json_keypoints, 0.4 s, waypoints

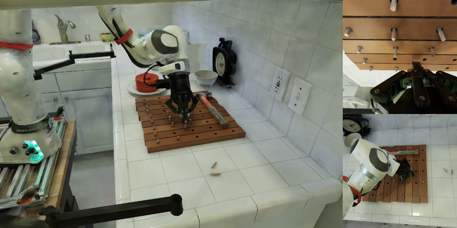R 546 -140 56, -1 -59 -81, 100 1 -2, 4. Camera 344 -796 500, 19 83 -52, 97 -23 0
{"arm": {"points": [547.0, -69.7, 153.7, 533.6, -140.1, 56.7, 557.8, -139.8, 56.2]}}

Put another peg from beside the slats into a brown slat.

{"arm": {"points": [551.1, -67.8, 154.2, 542.4, -141.6, 59.4, 562.6, -141.3, 59.5]}}
